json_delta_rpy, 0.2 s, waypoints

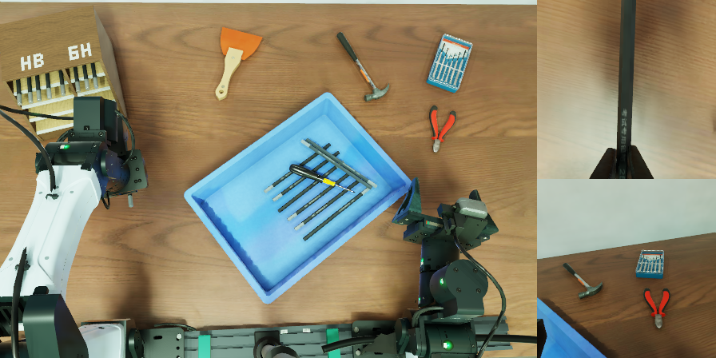R 236 -293 177, 97 -20 -12, -21 -97 -10, 99. L 297 252 102, 23 2 -97, 19 -98 2, 7. Camera 30 30 885, 32 -4 -95, -3 -100 3

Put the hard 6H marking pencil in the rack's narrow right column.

{"right": {"position": {"x": 0.0, "y": 0.0, "z": 0.1}, "rotation": {"roll": 0.0, "pitch": -0.1, "yaw": 0.0}}, "left": {"position": {"x": 15.6, "y": 19.4, "z": 10.6}, "rotation": {"roll": 1.5, "pitch": -1.2, "yaw": 2.2}, "grip": 0.00}}
